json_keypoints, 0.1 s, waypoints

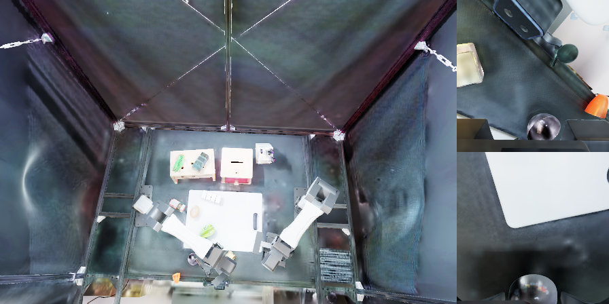R -205 -278 16, 1 0 -100, 97 -24 1, 72. L -224 98 48, -17 25 -95, -62 73 30, 26. Camera -277 -31 1345, 39 1 -92, 2 -100 0
{"right": {"points": [-206.9, -277.9, 135.6, -250.1, -266.5, 15.1, -160.7, -288.9, 16.1]}, "left": {"points": [-203.9, 68.7, 162.4, -238.0, 115.2, 54.7, -209.4, 81.5, 41.0]}}

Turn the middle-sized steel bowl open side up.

{"right": {"points": [-205.8, -277.6, 135.7, -249.4, -266.9, 15.2, -159.6, -288.9, 16.3]}, "left": {"points": [-200.7, 68.2, 177.0, -235.9, 112.6, 68.8, -208.1, 78.6, 55.5]}}
